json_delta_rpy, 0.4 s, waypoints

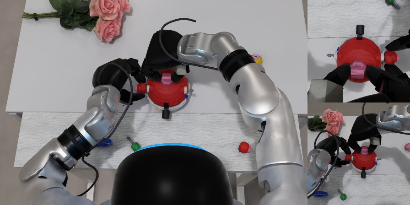R 335 13 114, -14 -4 -99, 6 100 -5, 23, tips -9 62 127, -13 92 123, -48 36 55. L 326 74 79, -3 -63 -77, 100 -7 1, 23, tips 18 68 124, 18 98 128, 51 47 52. Camera -1 2 845, 35 5 -93, -1 -100 -6

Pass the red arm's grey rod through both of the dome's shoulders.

{"right": {"position": {"x": 4.7, "y": 0.8, "z": 28.5}, "rotation": {"roll": 0.2, "pitch": -0.1, "yaw": 0.0}, "grip": 0.34, "thumb": {"thumb_x": -0.2, "thumb_y": -1.0, "thumb_z": 0.2}, "index": {"index_x": -0.3, "index_y": 1.0, "index_z": 0.3}}, "left": {"position": {"x": 0.3, "y": 0.1, "z": 0.3}, "grip": 0.00, "index": {"index_x": 0.1, "index_y": 0.3, "index_z": 0.1}, "middle": {"middle_x": 0.0, "middle_y": 0.0, "middle_z": -0.1}}}
